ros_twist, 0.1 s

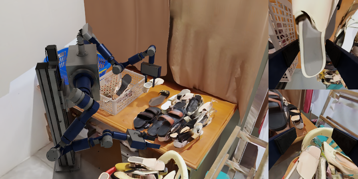R 395 -405 163, 94 -1 -35, 9 -96 27, 86. L 479 212 172, -4 -6 -100, 78 -62 0, 59. Camera 113 -1492 1312, 12 82 -56, 99 -14 0

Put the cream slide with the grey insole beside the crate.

right_twist: {linear: {x: 0.000, y: 0.000, z: 0.000}, angular: {x: 0.00, y: 0.00, z: 0.00}}
right_gripper: {position: 0.086}
left_twist: {linear: {x: -0.056, y: 0.109, z: -0.309}, angular: {x: -0.08, y: 0.49, z: 0.15}}
left_gripper: {position: 0.018}
